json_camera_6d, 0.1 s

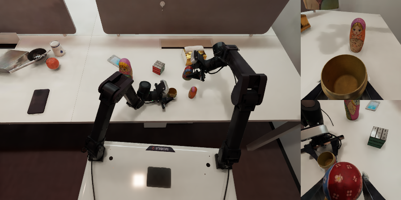R 206 -149 928, -80 23 55, 15 -81 57, 48. L 124 -31 996, 94 -8 32, 24 82 -51, 49. Camera 866, 1 -51 -86
{"right": {"position": [0.206, -0.149, 0.928], "rotation": [-0.575, -0.540, -0.614, 0.154, -0.809, 0.567], "gripper": 0.048}, "left": {"position": [0.124, -0.031, 0.996], "rotation": [0.218, -0.560, -0.800, 0.244, 0.824, -0.511], "gripper": 0.049}}

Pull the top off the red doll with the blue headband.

{"right": {"position": [0.243, -0.182, 0.926], "rotation": [-0.546, -0.500, -0.672, 0.119, -0.841, 0.528], "gripper": 0.031}, "left": {"position": [0.120, -0.035, 1.001], "rotation": [0.223, -0.556, -0.801, 0.270, 0.824, -0.497], "gripper": 0.038}}
